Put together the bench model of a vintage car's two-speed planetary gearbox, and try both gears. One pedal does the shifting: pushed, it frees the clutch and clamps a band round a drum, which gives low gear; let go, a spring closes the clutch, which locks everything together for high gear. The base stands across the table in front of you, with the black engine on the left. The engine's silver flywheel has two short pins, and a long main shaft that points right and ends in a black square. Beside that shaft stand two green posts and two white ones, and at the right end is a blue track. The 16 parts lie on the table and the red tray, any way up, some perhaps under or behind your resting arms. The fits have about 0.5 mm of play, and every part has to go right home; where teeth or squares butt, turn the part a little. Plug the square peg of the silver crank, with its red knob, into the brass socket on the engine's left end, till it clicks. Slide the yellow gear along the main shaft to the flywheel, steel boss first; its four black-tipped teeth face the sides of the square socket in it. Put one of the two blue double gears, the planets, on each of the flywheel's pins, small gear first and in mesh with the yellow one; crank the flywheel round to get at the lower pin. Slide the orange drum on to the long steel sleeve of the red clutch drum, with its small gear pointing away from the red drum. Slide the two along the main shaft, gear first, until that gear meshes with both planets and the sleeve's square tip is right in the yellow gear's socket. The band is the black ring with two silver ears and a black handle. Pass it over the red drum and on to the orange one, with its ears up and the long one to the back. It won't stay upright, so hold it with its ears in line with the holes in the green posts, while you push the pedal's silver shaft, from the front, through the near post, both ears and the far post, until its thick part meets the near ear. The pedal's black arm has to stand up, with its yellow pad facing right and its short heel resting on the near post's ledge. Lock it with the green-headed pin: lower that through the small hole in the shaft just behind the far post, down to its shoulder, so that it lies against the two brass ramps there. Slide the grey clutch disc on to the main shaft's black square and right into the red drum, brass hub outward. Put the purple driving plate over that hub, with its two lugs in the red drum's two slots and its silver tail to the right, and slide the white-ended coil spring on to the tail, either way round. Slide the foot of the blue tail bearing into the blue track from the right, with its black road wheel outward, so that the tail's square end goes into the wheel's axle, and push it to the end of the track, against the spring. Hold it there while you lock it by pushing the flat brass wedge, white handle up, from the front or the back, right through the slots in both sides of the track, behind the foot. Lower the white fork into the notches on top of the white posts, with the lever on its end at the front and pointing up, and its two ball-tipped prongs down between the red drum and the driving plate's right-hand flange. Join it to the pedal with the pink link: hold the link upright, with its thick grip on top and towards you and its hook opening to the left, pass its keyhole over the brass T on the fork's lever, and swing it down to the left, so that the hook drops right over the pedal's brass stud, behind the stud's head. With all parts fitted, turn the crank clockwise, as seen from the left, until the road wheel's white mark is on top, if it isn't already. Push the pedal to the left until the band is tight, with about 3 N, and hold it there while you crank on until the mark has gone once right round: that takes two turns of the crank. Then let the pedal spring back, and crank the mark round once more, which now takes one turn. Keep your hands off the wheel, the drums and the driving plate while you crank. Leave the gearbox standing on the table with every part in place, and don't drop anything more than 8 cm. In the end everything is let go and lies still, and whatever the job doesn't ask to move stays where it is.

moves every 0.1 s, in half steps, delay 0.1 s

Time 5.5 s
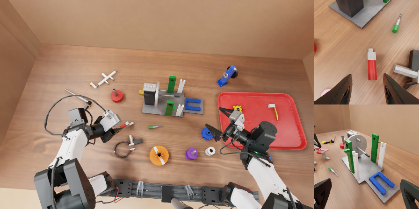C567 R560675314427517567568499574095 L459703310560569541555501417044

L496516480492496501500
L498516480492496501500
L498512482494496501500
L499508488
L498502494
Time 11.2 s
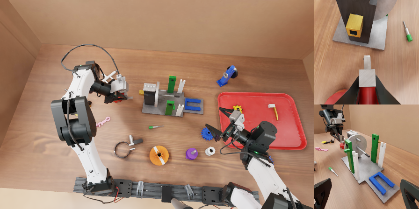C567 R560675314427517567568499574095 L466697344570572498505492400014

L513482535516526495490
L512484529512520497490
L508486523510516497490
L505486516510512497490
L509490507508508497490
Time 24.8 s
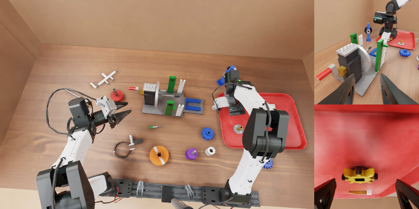C567 R607712340550587504496497600083 L475673321589514544544499410036

R508520481
R507518483
R507518483
R507518483
R507514485
R503508490
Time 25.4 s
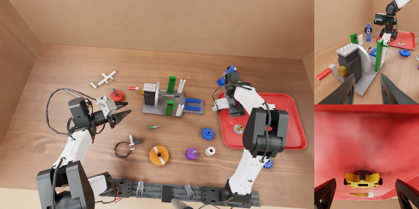C567 R608714338550587502497499600083 L475673321589514544544499410036

R502504496
hold
hold
hold
R500500500500500500460
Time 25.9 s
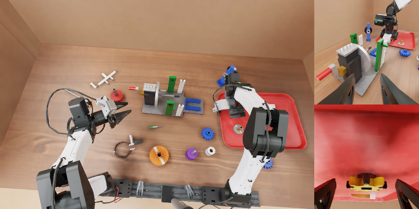C567 R608715337550587502497500600083 L475673321589514544544499410036

R500500500500500500460
R500500500500500500475
R500500500500500500484
R500500500500500500484
R500500500500500500484
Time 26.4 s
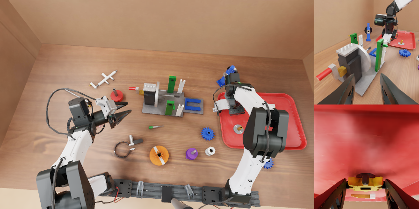C567 R608715337550587502497500600053 L475673321589514544544499410036

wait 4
R500472498
R498444498
R484412503503500510490
R470382523512502521490
R447392541523504534490
R429416544528506546490
R415446535523506554490
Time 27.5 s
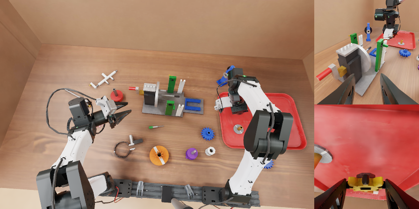C567 R604705335542591495497507600053 L475673321589514544544499410036

R406460528517506559490
R402460530519506561490
R400460530517506561490
R400460528515506563490
R398460529515508563490
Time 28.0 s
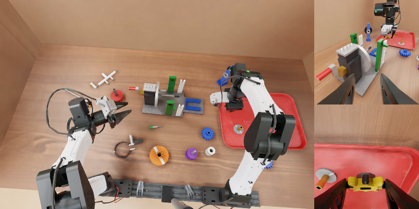C567 R591703337512599498499503600053 L475673321589514544544499410036

R396462527515508563490
R396464525511508563490
R396462525512506565490
R396462525512506565490
R394464525510506567490
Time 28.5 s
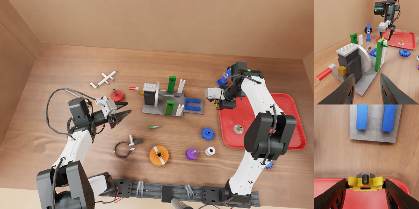C567 R576702339479598501502499600053 L475673321589514544544499410036

R393466521508506568490
R393470515504506568490
R394476509502506568490
R392478505498504568490
R390474503498502570490
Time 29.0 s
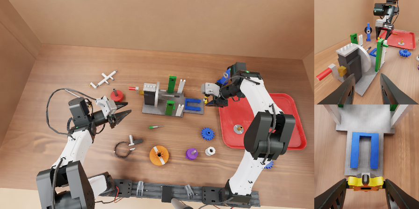C567 R561699343448585508507494600053 L475673321589514544544499410036

R388470503498502570490
R396468501496502567490
R417468497493502555490
R427468494492500545490
R435470495493500539490
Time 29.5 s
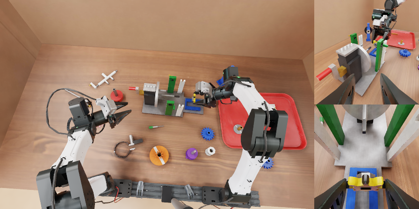C567 R547699345425565511510495599053 L475673321589514544544499410036

R438472497495500535490
R443474495493500531490
R451474492492500527490
R455476492492498523490
R459476491494498519490
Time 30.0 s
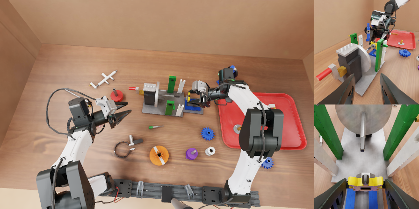C567 R540698345418556512512496599053 L475673321589514544544499410036

R459474495495498516490
R461476493493498517490
R465474493495498514490
R471476492495498514490
R475476492495498514490
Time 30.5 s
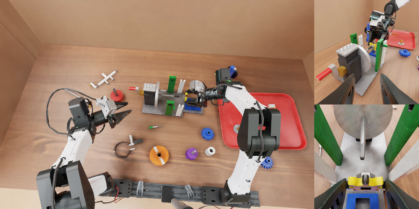C567 R537698346417554512512497599053 L475673321589514544544499410036

R477474494497496514490
R477474494497496512490
R479474494497496512490
R482476496499496512490
R488478499501498508490
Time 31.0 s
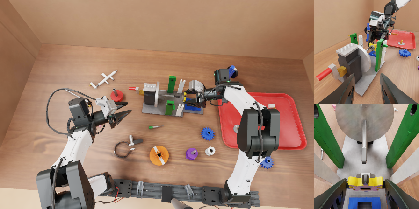C567 R535698345415552511512499599053 L475673321589514544544499410036

R494484501
R498488502
R500490504
R500492504
R500492504
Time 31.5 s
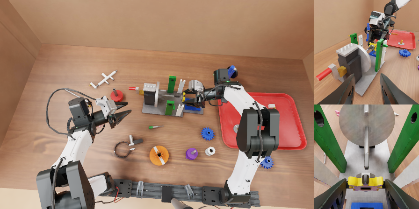C567 R534696344413549510511500599053 L475673321589514544544499410036

R500492504
R500492504
R500492504
R500492504
R500494502
R500494502
R502496500
R502496500
R502496500
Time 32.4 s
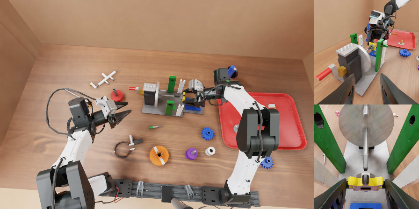C567 R534696345413549510511499599053 L475673321589514544544499410036

hold
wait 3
R498504500
R496502500
R492500499498500502490
R490500497
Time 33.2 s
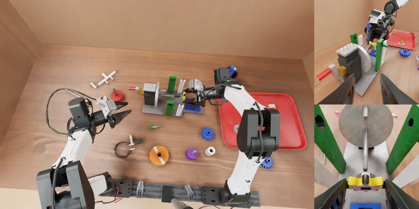C567 R533695345414549510511499599053 L475673321589514544544499410036

R492500499
R496500498
R498502498
hold
hold
hold
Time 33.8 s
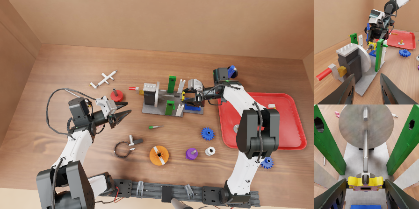C567 R533695345414549510511499599053 L475673321589514544544499410036

R498502496
R498502496
R498502494
R498502494
R498502494
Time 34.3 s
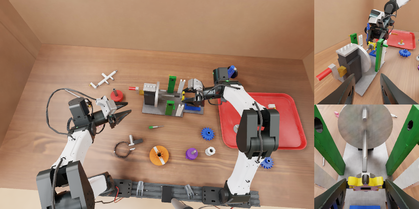C567 R533695345413549511512499599053 L475673321589514544544499410036

R498502496
hold
hold
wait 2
R498500500
R496500500
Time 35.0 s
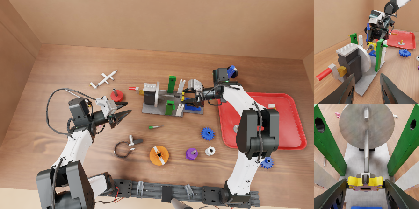C567 R532695345413548510511500599053 L475673321589514544544499410036

R494500501
R492498503
R492498503
R492500503
R494500502
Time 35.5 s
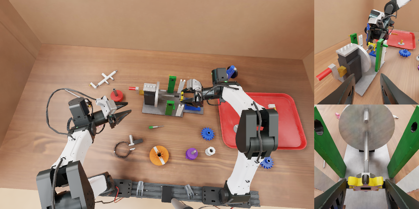C567 R531695345413548510511500599053 L475673321589514544544499410036

hold
hold
hold
R494500502
R488500503
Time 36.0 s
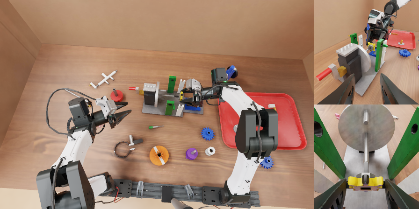C567 R530695345413548510511500599053 L475673321589514544544499410036

R486500503
R486502501
R486502501
R488502501
R488502501
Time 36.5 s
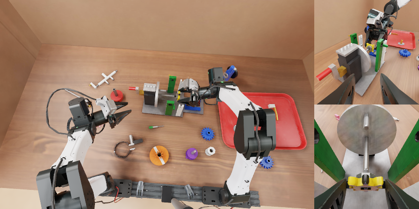C567 R527695345413548510511499599053 L475673321589514544544499410036

R486502501
R486502501
R488502501
R486502501
R486500503
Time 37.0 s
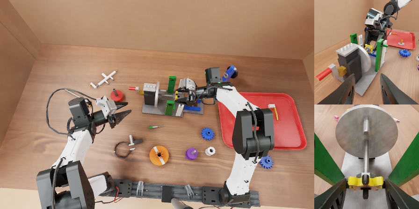C567 R524695346413548510511499599053 L475673321589514544544499410036

R486502503
R486500503
R486500501
R486500503
R484502503
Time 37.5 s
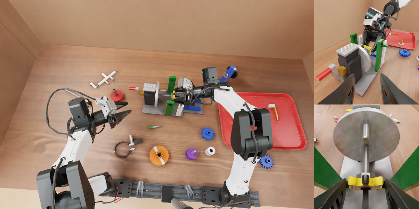C567 R521695346413548510511499599053 L475673321589514544544499410036

R486502503
R484502503
R484502503
R484502501
R484502501
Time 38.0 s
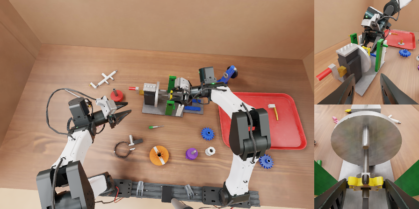C567 R518695346413549510511499599053 L475673321589514544544499410036

R484502503
R484502503
R482502504
R480502504
R482502504
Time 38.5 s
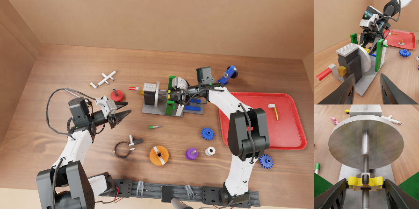C567 R515695347414549511512499599053 L475673321589514544544499410036

R480502504
R478500504
R478502504
R478500504
R476500504
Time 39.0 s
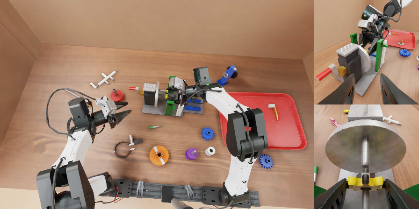C567 R513695347414550511512499599053 L475673321589514544544499410036

R476500504
R474500504
R474500504500496504490
R476500504500494504490
R474500504498494504490
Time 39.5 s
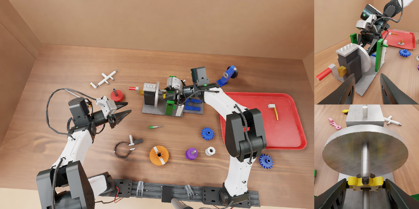C567 R510695347415551512513499599053 L475673321589514544544499410036

R470500505499494506490
R466500505499494506490
R464500505499494506490
R464500505499494506490
R464500505499494506490
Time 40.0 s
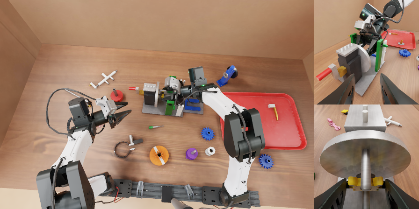C567 R508695347415551513513498599053 L475673321589514544544499410036

R470500505499494506490
R474500504499492506490
R478500504499492506490
R480500504499492506490
R482500504499494506490
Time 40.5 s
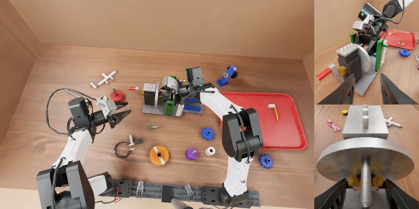C567 R506695348415551512513498599053 L475673321589514544544499410036

R482500504499494506490
R482500504499494506490
R482500504501494506490
R490500503500496504490
R496500500500498502490
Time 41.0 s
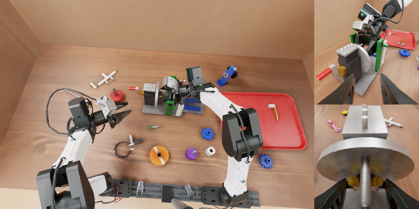C567 R506695348415551512513499599053 L475673321589514544544499410036

R496500500500498502514
R496500500500498502511
R496500500500498500508
R500504504
R500502504
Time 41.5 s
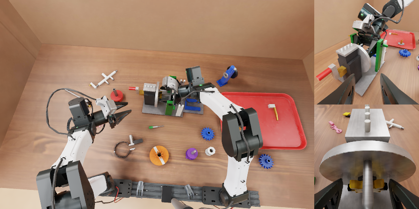C567 R505694347414550511512499599064 L475673321589514544544499410036

R500504504
R502508504
R502508504
R516504505
R528498504500504498500
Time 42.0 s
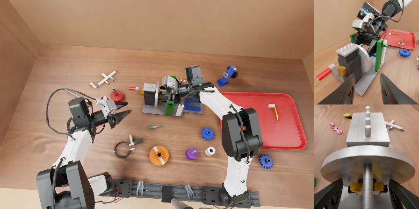C567 R505693347414550510511499599064 L475673321589514544544499410036

R540492503
R550484498
R556472497
R554460497508502501500
R552448496512500501500
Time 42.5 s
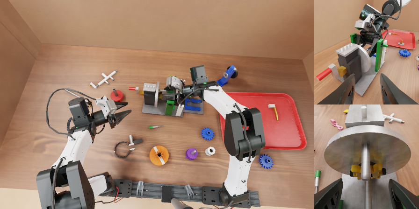C567 R511694346415552509513504599064 L475673321589514544544499410036

R552446494512500501500
R552448496512498503500
R552450498512498503500
R552446500512498503500
R550440502516500503500
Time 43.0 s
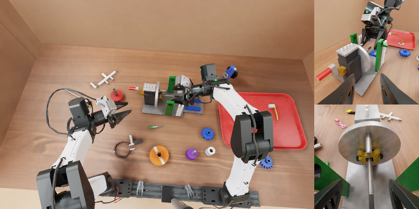C567 R520690344415553508513506599064 L475673321589514544544499410036

R550430494520496494500
R549424484519494484500
R544426476524490470500
R542436474527488460500
R542462470528486451500
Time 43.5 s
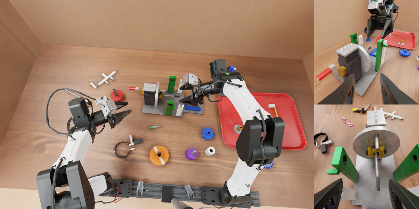C567 R527681340418557505511506599064 L475673321589514544544499410036

R544484470528486447500
R543504466523486444500
R545512462519486442500
R549518460517488440483
R550526456515488441483
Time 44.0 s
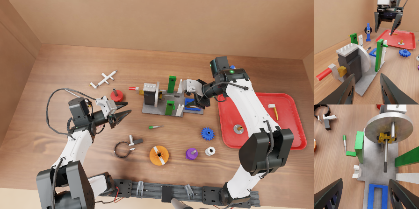C567 R533677333437577505501495600064 L475673321589514544544499410036

R554534449511488439492
R556540447509488439500
R558540449509490439500
R560538449509490439500
R562534451509490439500
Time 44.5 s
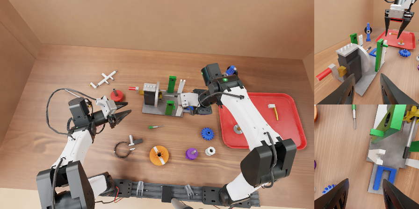C567 R539682324465593506489490599048 L475673321589514544544499410036

R562532453511490439500
R562530453511490439500
R564530452511490439500
R563528457513492439500
R563526461513494439500
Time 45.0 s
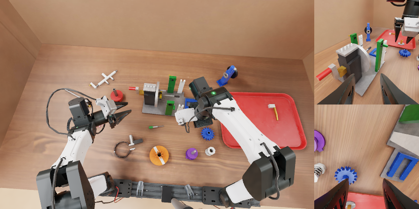C567 R546689312500600507475494597048 L475673321589514544544499410036

R561522465513494443500
R560516471516496449500
R554512475514498455500
R543504486513500467500
R539502489512502471500
